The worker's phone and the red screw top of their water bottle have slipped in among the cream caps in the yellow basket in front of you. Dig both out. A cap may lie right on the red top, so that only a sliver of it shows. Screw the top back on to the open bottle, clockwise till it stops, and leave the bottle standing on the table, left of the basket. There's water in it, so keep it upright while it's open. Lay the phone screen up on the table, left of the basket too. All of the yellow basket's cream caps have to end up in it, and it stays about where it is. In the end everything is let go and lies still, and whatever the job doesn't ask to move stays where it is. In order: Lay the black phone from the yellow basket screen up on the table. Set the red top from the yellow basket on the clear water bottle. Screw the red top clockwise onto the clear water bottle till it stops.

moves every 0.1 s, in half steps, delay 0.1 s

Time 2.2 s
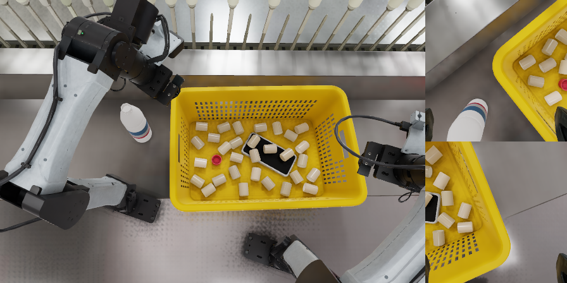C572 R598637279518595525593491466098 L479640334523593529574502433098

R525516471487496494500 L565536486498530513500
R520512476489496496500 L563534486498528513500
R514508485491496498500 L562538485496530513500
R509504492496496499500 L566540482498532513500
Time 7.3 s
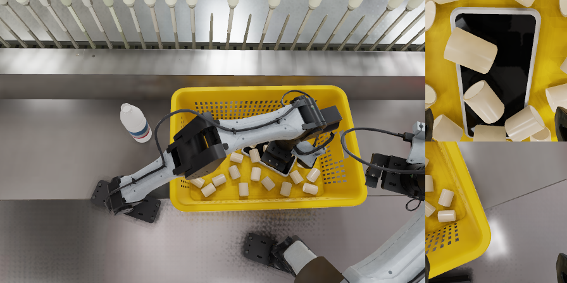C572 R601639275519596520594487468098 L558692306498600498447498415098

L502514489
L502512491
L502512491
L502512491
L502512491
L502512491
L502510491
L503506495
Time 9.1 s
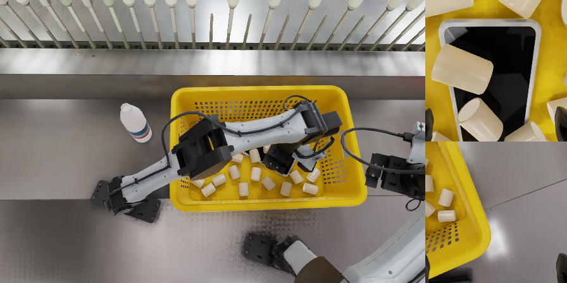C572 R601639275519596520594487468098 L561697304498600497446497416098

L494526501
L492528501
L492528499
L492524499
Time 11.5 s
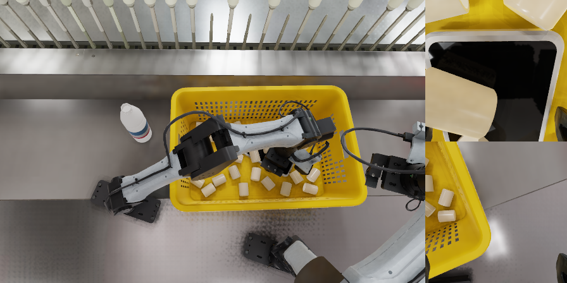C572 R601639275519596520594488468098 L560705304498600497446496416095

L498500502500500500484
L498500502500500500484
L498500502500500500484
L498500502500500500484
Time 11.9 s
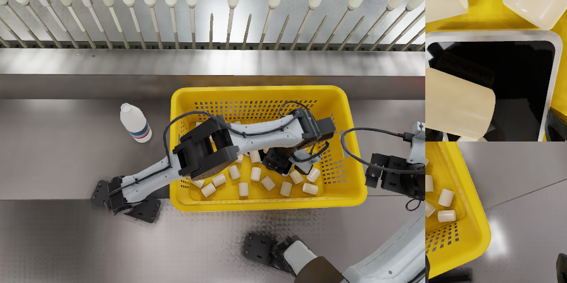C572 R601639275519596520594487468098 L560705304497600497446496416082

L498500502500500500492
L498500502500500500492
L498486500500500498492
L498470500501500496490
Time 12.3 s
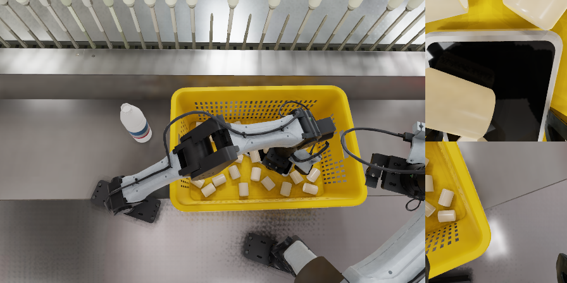C572 R601639275519596520594487468098 L560705304497600497446496416082

L500456500500500480490
L502442500500500465490
L504430497498500456490
L506424499495500450490
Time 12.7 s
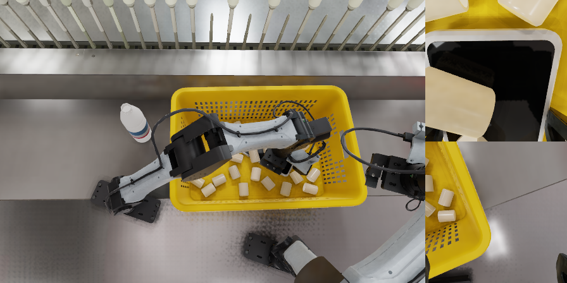C572 R601639275519596520594487468098 L560702304510600499445505417082

L510418498493500448490
L512416498492500447490
L518428497493500461490
L526438495493500473490
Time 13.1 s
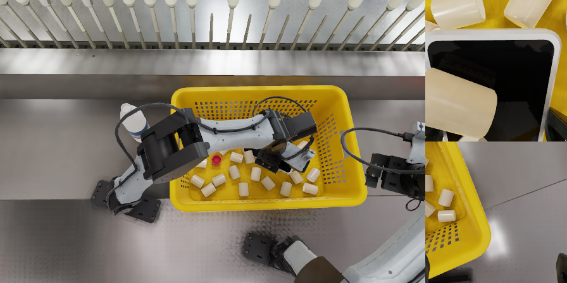C572 R601639275519596520594487468098 L560696304532595498447516416082

L532448498497500482490
L539448503499500484490
L545450504499500484490
L556450504499500484490
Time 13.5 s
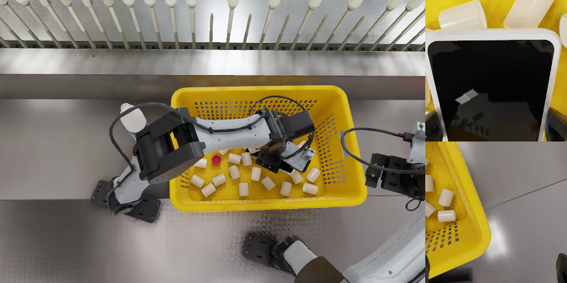C572 R601639275519596520594488468098 L562694304535594497447517417082

L551458503498498488490
L547462502498498490490
L538444499498498490490
L532424498498498490490
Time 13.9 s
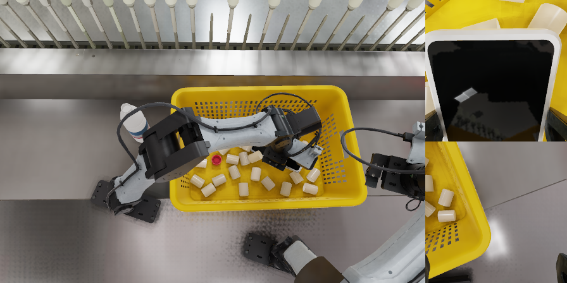C572 R601639275519596520594488468098 L566693305535594497447517417082

L530426497500498488490
L530438499499498486490
L524452496498498488490
L524454496498498488490
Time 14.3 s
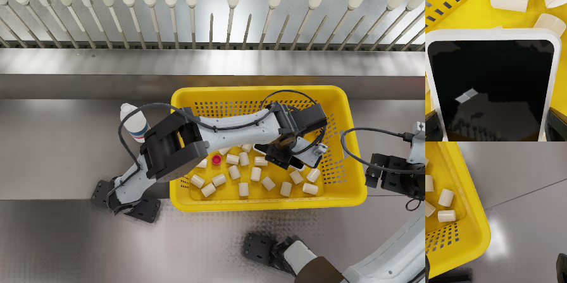C572 R601639275519596520594487468098 L567690305535594497447517417082

L524454496500498488490
L524454496500498488490
L524454496498498488490
L522454496498498488490
L524454498500498488490
L524454498500498488490
L524454496498498488490
L524454496498498488490
L524454498500498488490
L524454498500498488490
L524454496498498488490
L524454496498498488490
L524454498500498488490
L524452498500498488490
L524454496498498488490
L524454496498498488490
L524454498500498488490
L524454498500498488490
L524454496498498488490
L524454498498498488490
L524454498500498488490
L500434502501494492490
L477416506501490496490
L470406512501488496490
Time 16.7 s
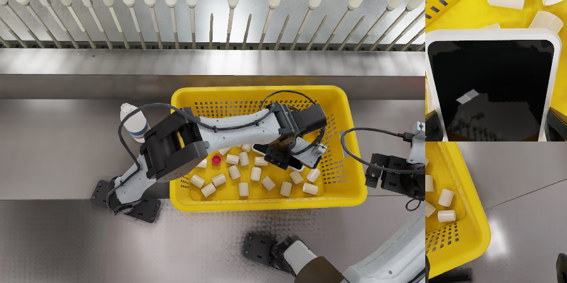C572 R601639275519596520594488468098 L564691304531595495447513416082

L466384516506486491490
L457376520508484490490
L444378525509480492490
L460404524509482492490
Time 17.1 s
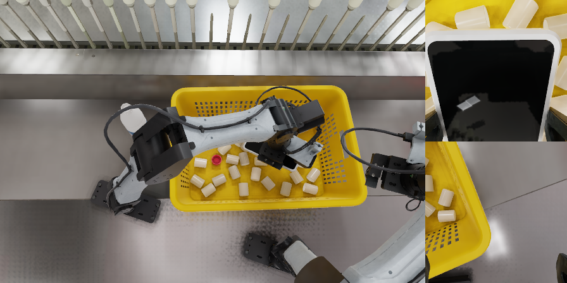C572 R601639275519596520594487468098 L556680304528596497449513415082

L453416521507482495490
L442420519508484497490
L428412519508482499490
L449414520509484492490
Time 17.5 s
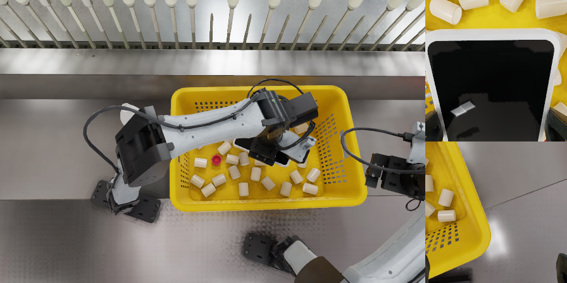C572 R601639275519596520594487468098 L547674305524597500453512413082

L449416520511484492490
L436422518509482494490
L420420521510480498490
L441426521509482494490
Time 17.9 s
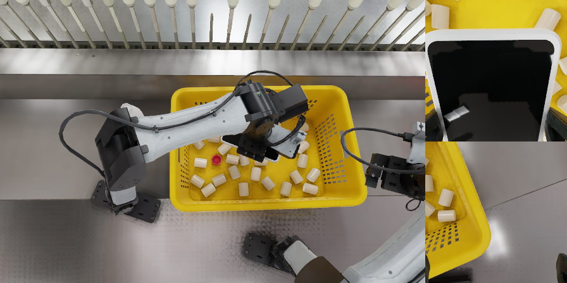C572 R601639275519596520594487468098 L538667306521598504457513411082

L441428523511484492490
L431434521509484494490
L416432521509482496490
L437436520509484494490
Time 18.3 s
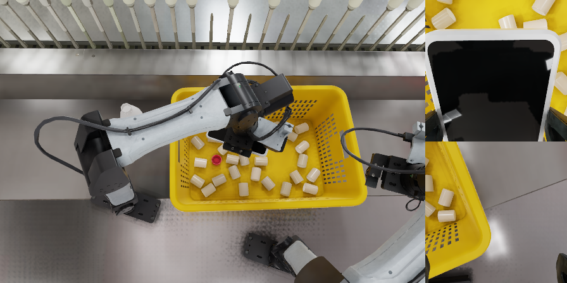C572 R601639275519596520594487468098 L528660308520598507462514409082

L439438521511486494490
L429444523511486496490
L413440524511484496490
L433444520511488494490
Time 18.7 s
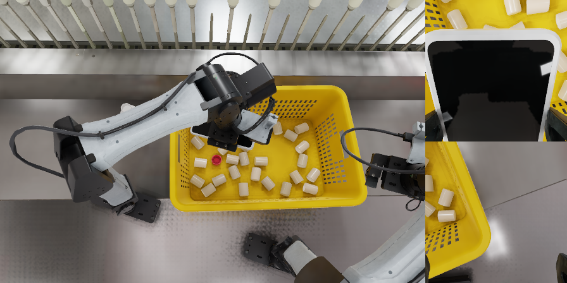C572 R601639275519596520594487468098 L518655311518598510468516407082

L433446520511488494490
L427454522512488498490
L411454522510484498490
L432454517511488496490
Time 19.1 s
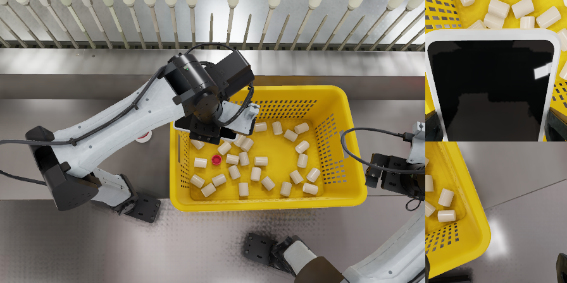C572 R601639275519596520594487468098 L507651314517598514474518405082

L430456517511490496490
L424460516512488498490
L408460517510486498490
L431462511509490496490
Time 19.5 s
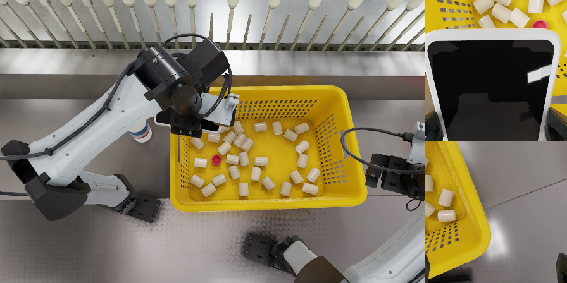C572 R601639275519596520594487468098 L495647318515597518481521404082

L430464509512490498490
L424470508510488500490
L408470509510486500490
L430470505510490498490
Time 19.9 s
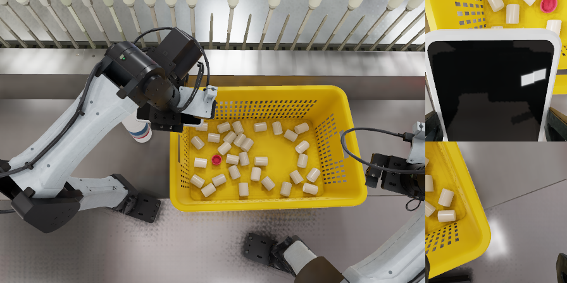C572 R601639275519596520594487468098 L484645320513597521488523403082

L429472501510492500490
L423476500508490501490
L410476498508486501490
L436476495510492498490
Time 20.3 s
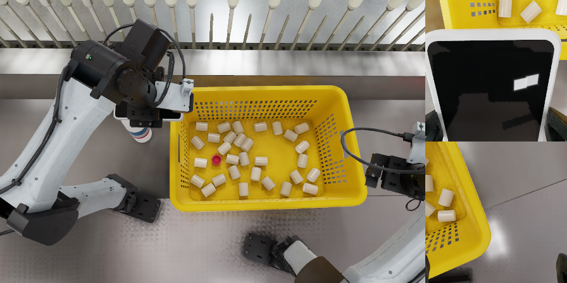C572 R601639275519596520594487468098 L471643322509596525495525403082

R485506505498504500500 L437480489508492501490
R469514510498506502500 L430484484506490501490
R457520512497510505500 L414486483507486503490
R465512506500510502500 L440484485508492501490
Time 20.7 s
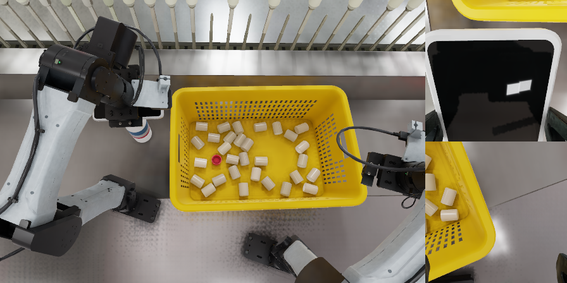C572 R598642277517597517594489468098 L459643322505596527503527404082

R455512510500514502500 L441488480506494501490
R442518515500516502500 L434494475504490501490
R431524521499520504500 L420498472505486503490
R451516511500520502500 L447492477507492503490
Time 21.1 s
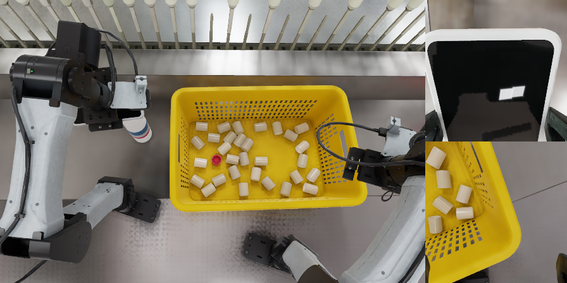C572 R589645280515598515594491466098 L446644320501596528511528405082

R451518511502522502488 L451500474505494503490
R443522512500522502488 L446508469502492502490
R430526519501522504494 L431514466503486504490
R452518513502522502500 L455504476505494503490
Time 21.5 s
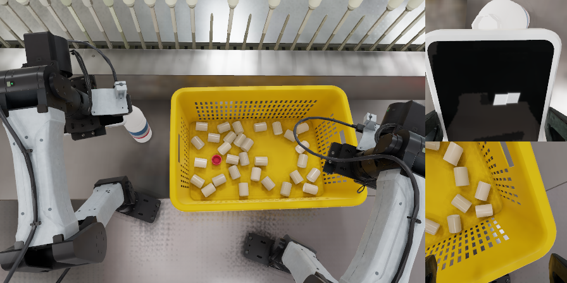C572 R579649283513598512592492461087 L436647316496597525520525405082

R452520513502524502492 L460510479505496503490
R446524514500524502492 L455522478502494502490
R432532517501524504500 L446532469500488502490
R454524513500522502500 L463518478503494504490
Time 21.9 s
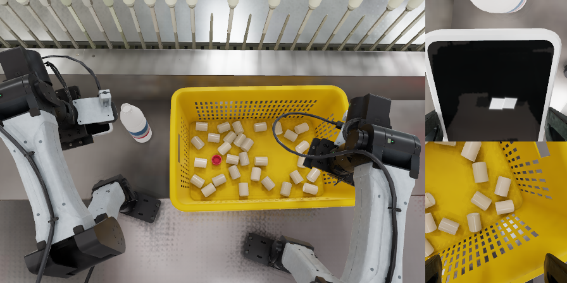C572 R569653286512599510589494456079 L426653312494597521527522406082

R454528513498524502492 L472524479500496502490
R446532516498522502492 L470534479500494500490
R430540519497522505500 L462550472496490499490
R451530511496520503500 L474532482
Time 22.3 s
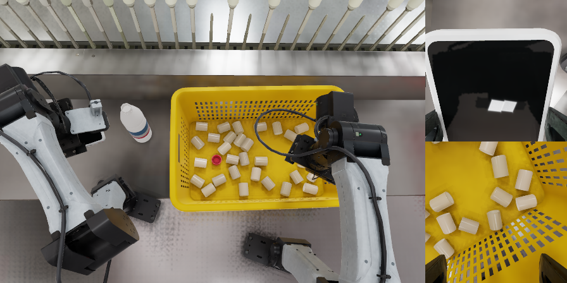C572 R560657289510599509586495450072 L420662307493598517532518407082

R451530511496522503491 L481536485498496498490
R444532514499522504491 L479548486495496497490
R430538517497522505500 L478564480491492494490
R449530509496520503500 L485542484493494495490
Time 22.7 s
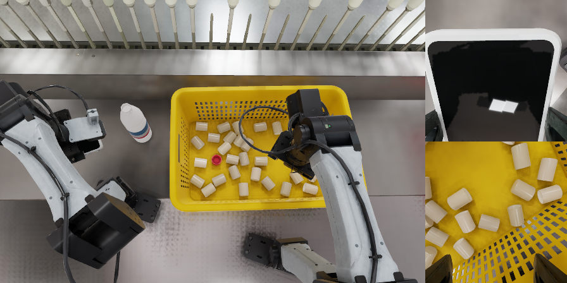C572 R551661292509599507583496444063 L417672305495599511535512407082

R445530510497520505493 L488542488495496497490
R435532514497520507493 L484552489496494499490
R424538516497520507500 L485568484491492496490
R443530508497518507500 L491546485491494498490
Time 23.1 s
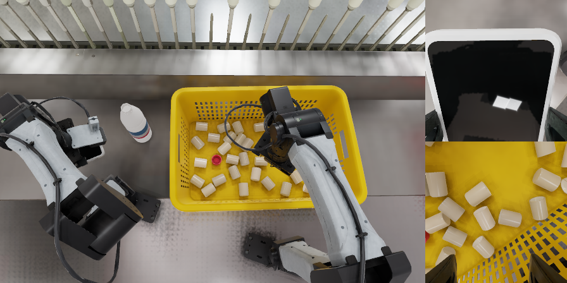C572 R541666295508600505579496439057 L415683303499600506537506407082

R441528509497520507492 L492544487492494499490
R431530513497520507492 L488550492492494499490
R416536517498520509500 L490564490489494498490
R440520515499518508500 L494540489491494498490
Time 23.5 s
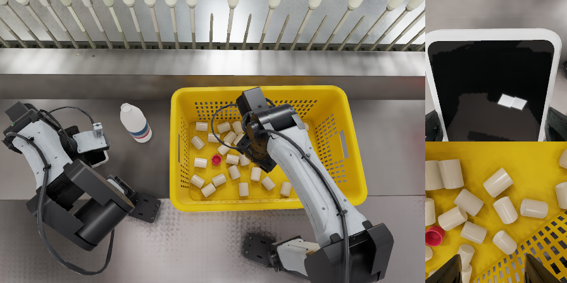C572 R532672297507600501575495434049 L414694302502600501538500407082

R438514517501520508500 L492530491496494501490
R429516523504520509500 L489530496498494502490
R411526526502520510500 L491540496496492501490
R413536522500522510500 L493538495496494501490
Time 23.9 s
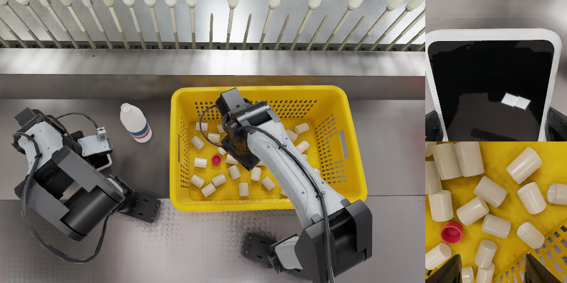C572 R522677300505600500570496429049 L414702301503600498538497408082

R415538522500526512500 L491530498498494502490
R432530517500524510500 L491518498500494502490
R451534511499520508500 L494510499500494502490
R465540510499516508500 L494508499500494502490
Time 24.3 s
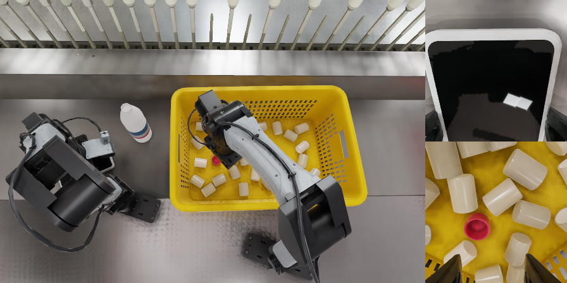C572 R513684303502600499563499422049 L414706301503600497539496408082

R478540504499512506500 L496506499
R488542492496508503500 L495506497
R496532487494504501500 L495506497500494502518
R496520487 L495506497500494502518
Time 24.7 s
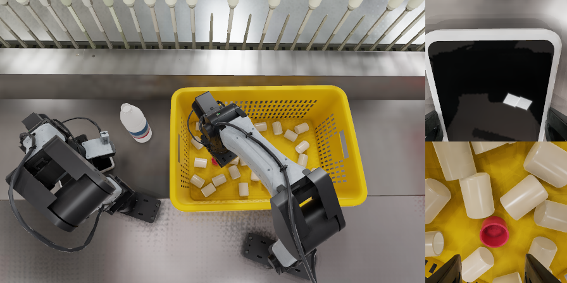C572 R511689305499600501559502419049 L414707301503600498539497408087

R494512489 L495502497498494500511
R494510491 L494498499
R494510491 L494496499500494502500
R494510491 L494496499
R494510491 L494494499
R497510492 L494490499
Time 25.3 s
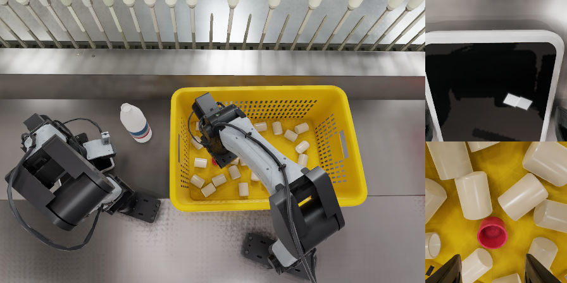C572 R511690304499600500559501419049 L414707300503600497539496408098

R497508494 L494468499
R498504498 L492450501500494502500
L485442507503494506500
L475440517508494511500
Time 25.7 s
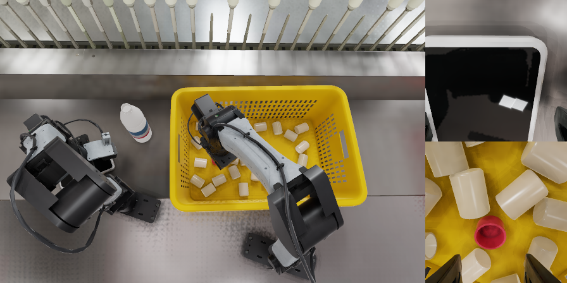C572 R511690303499600499558500419049 L416704299506600495538493408098

L478446514506494509500
L480450512505494507500
L480454512505494507500
L482458511505494507500
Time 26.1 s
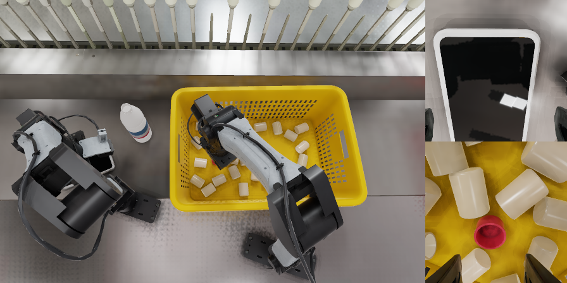C572 R510690303499600499559500419049 L415699299505600495538493408098

L482458511506494509500
L482460511506494509500
L482458511506494509500
L484464511505494507500
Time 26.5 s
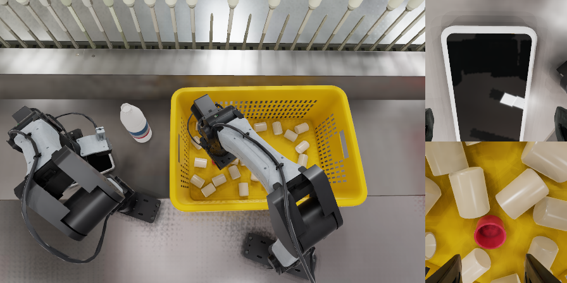C572 R510690303499600499559500419049 L415696299505600495538494408098

L484468511505494507500
L485474509505494507500
L485476509505494507500
L485476509505494507500
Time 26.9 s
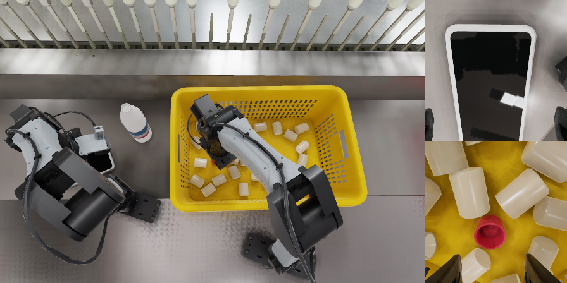C572 R510690303499600499559500419049 L415695300504600495538494408098

L487476508505494507500
L485476509505494507500
L485476509505494507500
L487476508505494505500
L487476508505494505500
L487476508505494505500
L485476509505494507500
L485476509505494507500
L487482508505494505500
L491486506503494504500
L491486506503494504500
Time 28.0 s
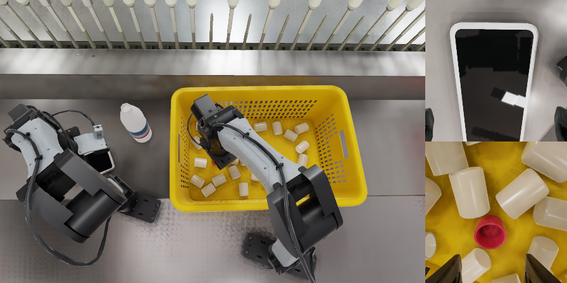C572 R510690303499600499559500419049 L414694300503600496539495408098

L491486506503494504500
L491486506503496504500
L491486504503496504500
L492490503
L494492501
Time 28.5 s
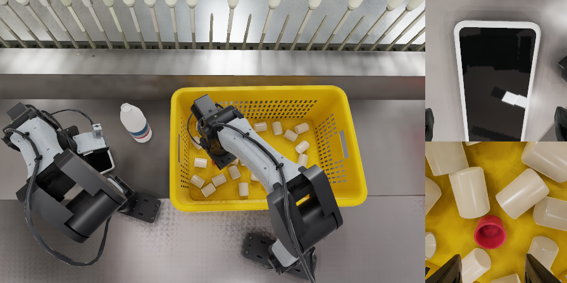C572 R510690303499600499559500419049 L414693301503600497539496408098

L494492501
L494490501
L494492501
L494492501
L494492503
R498514500 L494492503
R494528503 L494492501
R498528498 L494492503
R502532491 L494492501
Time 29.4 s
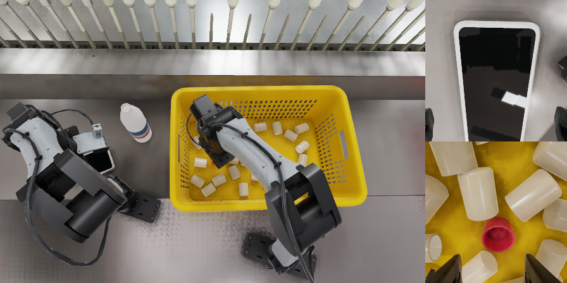C572 R509694304498600500559501419049 L414693300503600497539496408098

R503528493 L494490501
R505528493 L494492503
R505526493 L494492503
R505524493 L494492503
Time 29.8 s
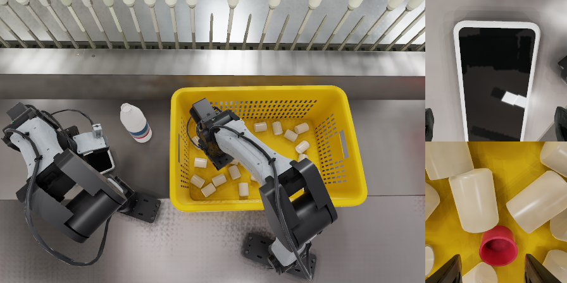C572 R509697304498600500559501419049 L414693300503600497539496408098

R505518495 L494492501
R505518493 L494492503
R505518495 L494492503
R505518493 L494492501
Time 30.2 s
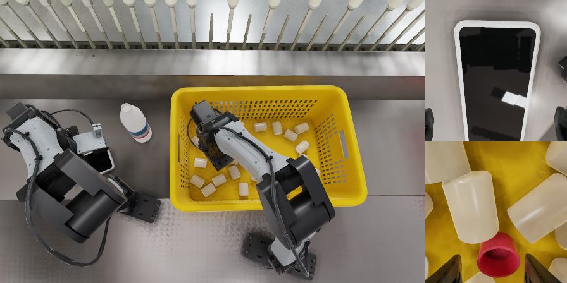C572 R509700304498600500559502419049 L414693301503600497540496408098

R505512493 L494492501
R505508495 L496492501
R503506495 L496492501
R503506495 L496494501
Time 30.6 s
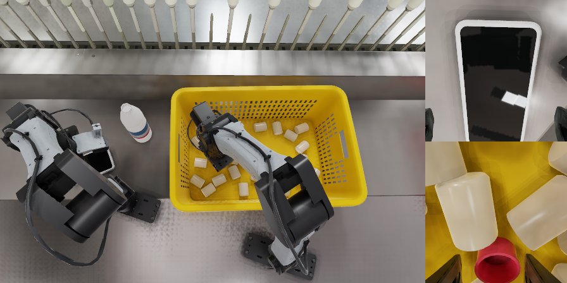C572 R509701304498600500559501419049 L413693301502600497540496408098

R505504495 L494494501
R505504495 L494494501
R505504495 L494494501
R503504495 L496494501
R505504495 L496494501
R503504495 L496494501
R503504495 L496494501
R504502497 L496496501
R502502498 L498496500
R502502498 L498496500
R502502498 L498496500
R502502498 L498496500
R502502498 L498496500
R502502498 L498496500
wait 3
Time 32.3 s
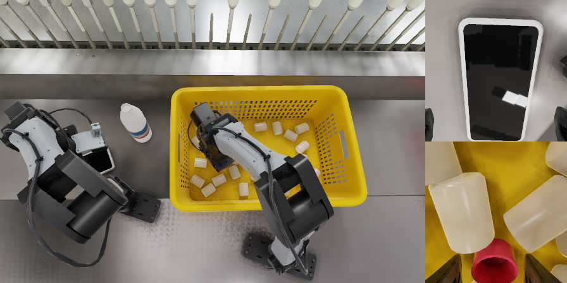C572 R509701304499600499559500419048 L413692301502600498541497409098

hold
R502500500500500498494
R502500500500500498494
R500500500500500500488
R500498502502500500488
R500498500500500500488
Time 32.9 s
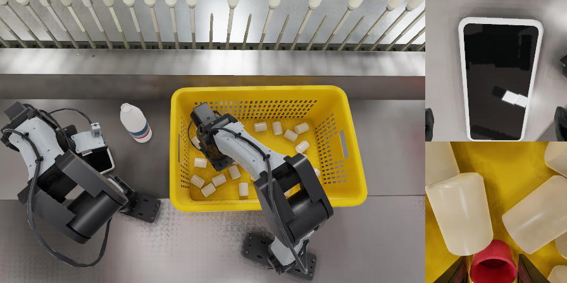C572 R510701304499600499559500419033 L413692301502600498541497409098

R500498500500500500488
R500498502500500500488
R500498502500500500488
R500498502502500500494
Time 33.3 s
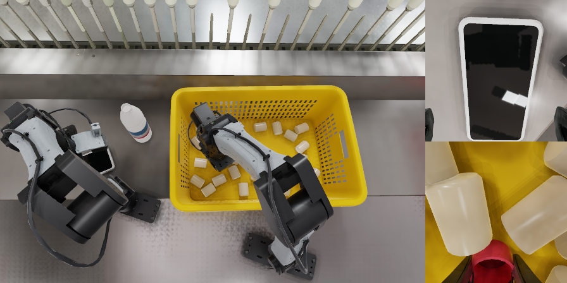C572 R510701304499600499559500419031 L413692301502600498541497409098

R498498502502500500494
R500470500500500500494 L507476505505490495500
R500442502500500500504 L514450510511482492500
R497432507509498504500 L519432525517474491500
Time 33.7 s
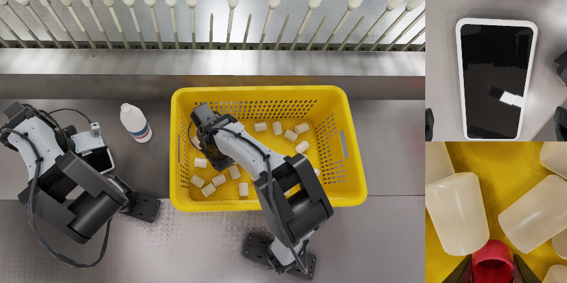C572 R511701301502600494558494419031 L414688300504600497544496410098

R485424527525496514500 L525426536521470490500
R487422527530494519500 L532428541520468488500
R493428518530490519500 L539430546520468488495
R501440508530488519500 L548432550518468489495
